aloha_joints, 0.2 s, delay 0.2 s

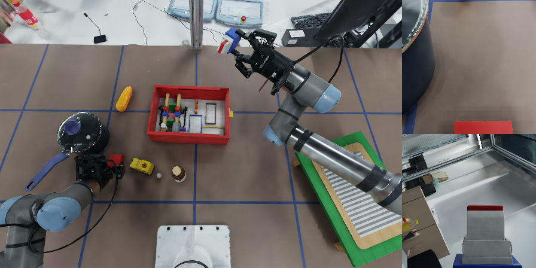R joints 45 -54 68 29 87 -40, 631 -124 378, 54 83 15, 24 -32 92, 50. L joints -9 -88 -112 -121 -61 -82, 347 321 32, 58 -1 -82, -2 -100 0, 63. Camera 188 -20 788, 36 -1 -93, 0 -100 1
[-0.157, -1.536, -1.947, -2.106, -1.059, -1.425, 0.72, 0.786, -0.950, 1.191, 0.508, 1.525, -0.690, 0.57]

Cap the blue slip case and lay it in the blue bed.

[-0.169, -1.551, -1.922, -2.122, -1.068, -1.416, 0.72, 0.786, -0.950, 1.191, 0.508, 1.525, -0.690, 0.12]
